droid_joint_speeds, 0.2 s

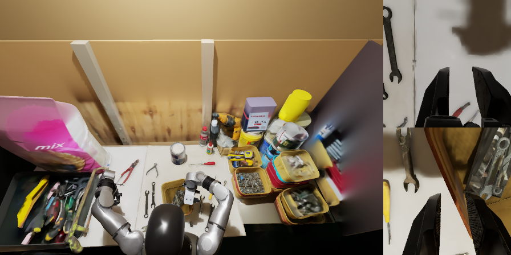R joints -103 -44 102 12 8 -33 65, 263 -66 111, -9 2 -100, 13 99 1, 22. L joints -115 73 -133 38 85 -83 35, 206 336 132, -18 -4 -98, -18 98 -1, 21. Camera -50 -61 1051, 66 0 -75, 3 -100 2

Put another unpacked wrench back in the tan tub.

[0.17, -0.28, 0.05, 0.46, -0.11, -0.73, -0.05, 0.67, 0.00, 0.00, 0.00, 0.00, 0.00, 0.00, 0.00, 0.75]
